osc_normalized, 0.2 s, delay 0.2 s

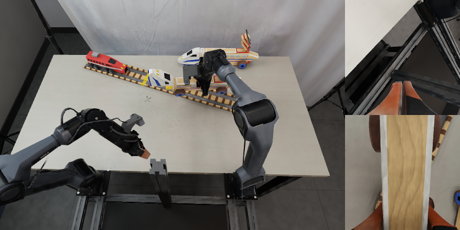R 399 -135 173, 30 14 -94, 95 7 31, 31. L 53 63 210, -21 -62 -75, -57 -55 61, 2. Camera -192 -49 903, 50 3 -86, 3 -100 -2

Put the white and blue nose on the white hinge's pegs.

[0.067, 0.007, -0.068, 0.010, 0.050, -0.118, 0.66, 0.000, 0.000, 0.000, 0.000, 0.000, 0.000, 0.98]
